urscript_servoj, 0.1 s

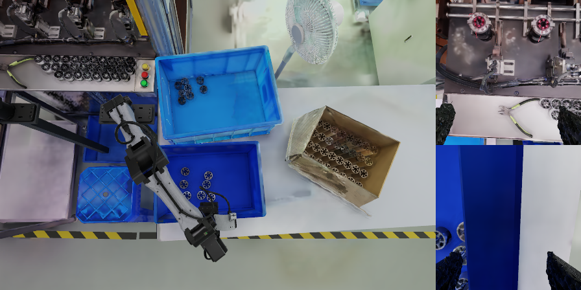R joints -144 153 128 -62 -14 -56, -392 -559 -37, 10 -22 -97, -99 -5 -9, 76. L joints 13 77 99 -84 5 11, 276 272 320, 48 1 -88, 1 -100 -1, 94. Camera -298 -542 851, 20 -4 -98, -1 -100 4
servoj([-2.5106, 2.6673, 2.2408, -1.0904, -0.2426, -0.9853]) # right
rq_move(50) # right
servoj([0.2268, 1.3402, 1.7317, -1.4613, 0.0945, 0.1894]) # left
rq_move(0) # left

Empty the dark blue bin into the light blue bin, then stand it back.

servoj([-2.4982, 2.6762, 2.2521, -1.0821, -0.2253, -0.9642]) # right
rq_move(164) # right
